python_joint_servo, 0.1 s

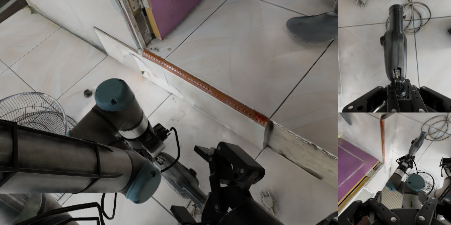R joints 155 -122 147 -175 -110 -27, 126 77 491, 64 60 -48, -75 38 -54, 88. L joints 58 -82 152 -160 -90 -82, 318 261 124, 0 0 -100, -76 65 0, 27. Camera -1 4 873, 51 25 -82, 13 -97 -21
right.servo_j([2.712, -2.123, 2.563, -3.047, -1.914, -0.464])
right.gripper.move(0.088)
left.servo_j([1.011, -1.431, 2.655, -2.793, -1.576, -1.423])
left.gripper.move(0.027)

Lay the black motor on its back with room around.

left.servo_j([1.016, -1.353, 2.671, -2.890, -1.576, -1.418])
left.gripper.move(0.000)
